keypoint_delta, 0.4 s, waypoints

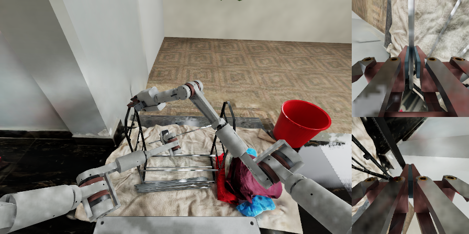R -202 490 567, -71 54 45, -46 -84 29, 0. L -86 837 634, -20 81 55, 28 58 -76, 8. Base. Camera 1051, 0 71 71, 100 0 0

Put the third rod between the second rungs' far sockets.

R499501500505507498504508499 L494510503506495511512504499 B500500500
